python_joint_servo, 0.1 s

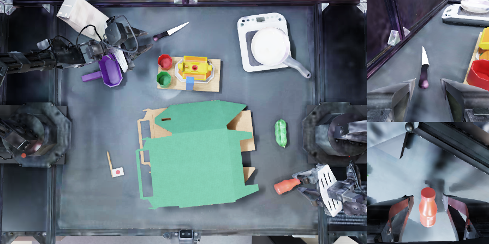R joints 81 -17 65 -35 49 -101, -148 -348 27, 9 41 -91, -88 -39 -27, 42. L joints 53 17 48 36 -45 -14, 294 121 48, 38 -82 -42, -91 -41 -2, 33. Camera 2 4 852, 4 1 -100, 0 -100 -1
right.servo_j([1.414, -0.298, 1.129, -0.606, 0.858, -1.755])
right.gripper.move(0.042)
left.servo_j([0.917, 0.302, 0.844, 0.621, -0.777, -0.244])
left.gripper.move(0.033)

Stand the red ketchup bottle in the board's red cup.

right.servo_j([1.401, -0.272, 1.136, -0.627, 0.826, -1.736])
left.servo_j([0.861, 0.132, 0.958, 0.597, -0.663, -0.195])
left.gripper.move(0.056)
